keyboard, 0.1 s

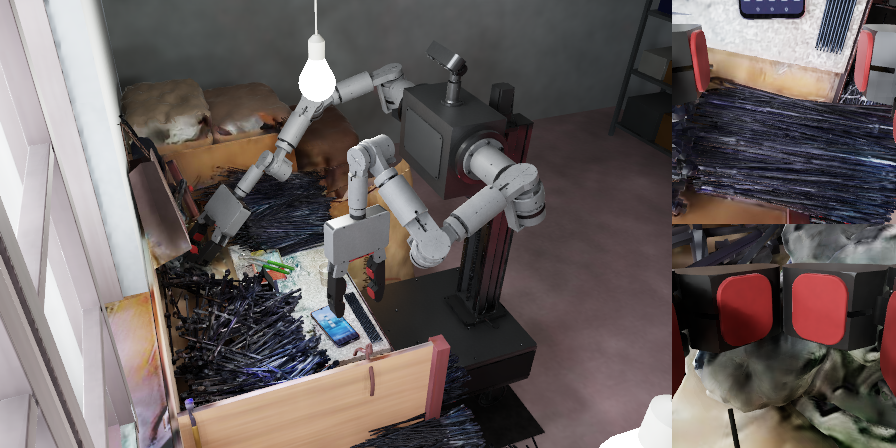R -511 1264 1612, -61 71 -36, -52 -1 85, 1. L 57 1121 1249, 1 100 -3, 88 0 48, 106. Camera 1288, 0 56 83, 100 0 0

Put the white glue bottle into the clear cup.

R> d1 s1 x1
